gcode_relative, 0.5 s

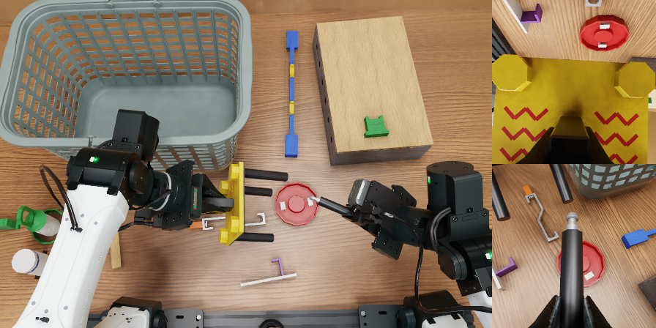R 180 -120 197, 36 66 -66, 91 -41 8, 14. L 197 104 211, -3 -70 -71, 100 1 -4, 17. Camera 21 35 895, 34 3 -94, -2 -100 -4

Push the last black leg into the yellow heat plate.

T1 G91 G1 X-16.7 Y72.3 Z13.2 A8.3 B2.2 C16.7 S0.0
T2 G91 G1 X0.0 Y0.0 Z0.0 A0.0 B0.0 C0.0 S0.0
